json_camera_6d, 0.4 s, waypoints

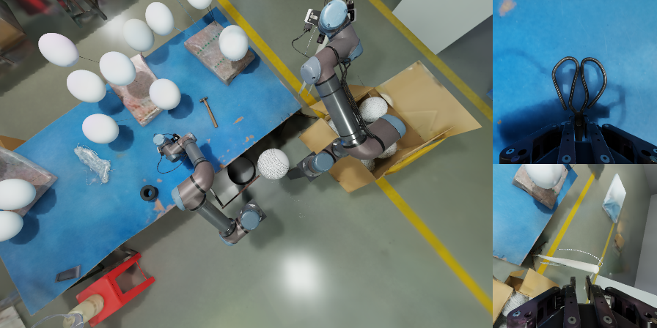R 356 -616 862, 26 -46 85, 28 -80 -53, 21. L -533 -110 1494, 3 13 99, -39 -91 13, 17. Camera 1486, -4 -13 -99
{"right": {"position": [0.356, -0.616, 0.862], "rotation": [-0.925, -0.372, 0.082, 0.276, -0.804, -0.527], "gripper": 0.021}, "left": {"position": [-0.533, -0.110, 1.494], "rotation": [-0.922, 0.387, -0.020, -0.386, -0.913, 0.133], "gripper": 0.017}}

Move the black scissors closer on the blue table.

{"right": {"position": [0.356, -0.615, 0.862], "rotation": [-0.924, -0.372, 0.082, 0.277, -0.804, -0.527], "gripper": 0.021}, "left": {"position": [-0.361, -0.162, 1.495], "rotation": [-0.964, 0.265, -0.001, -0.262, -0.955, 0.137], "gripper": 0.000}}
